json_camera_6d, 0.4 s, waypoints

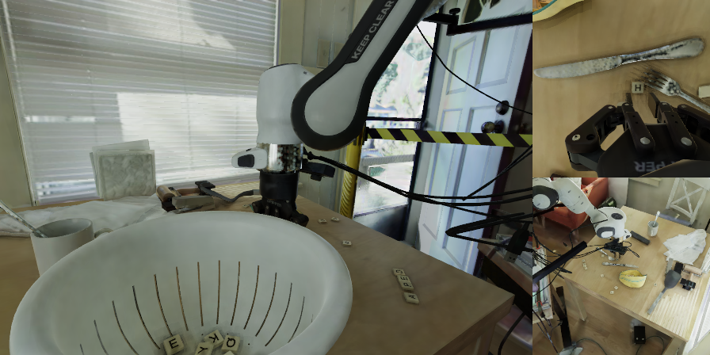R 22 145 529, -1 97 23, 67 18 -72, 30. Camera 291, 2 -97 -23
{"arm": {"position": [0.022, 0.145, 0.529], "rotation": [0.745, -0.146, 0.651, 0.667, 0.185, -0.722], "gripper": 0.030}}

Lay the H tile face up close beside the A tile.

{"arm": {"position": [0.023, 0.158, 0.534], "rotation": [0.745, -0.144, 0.651, 0.667, 0.186, -0.722], "gripper": 0.030}}
